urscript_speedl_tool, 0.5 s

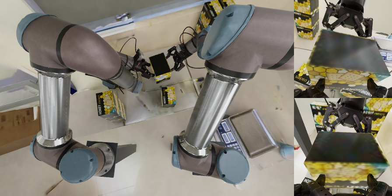R 99 825 476, -66 73 -17, -30 -5 95, 88. L 0 830 440, 73 68 7, 29 -21 -93, 88. Camera 1175, -4 96 29, 100 4 0

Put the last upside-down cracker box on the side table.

speedl(in_tool([-0.056, 0.001, -0.013, 0.00, 0.00, 0.00]), a=5) # right
rq_move(0) # right
speedl(in_tool([0.013, -0.009, 0.054, -0.01, -0.01, 0.00]), a=5) # left
rq_move(0) # left
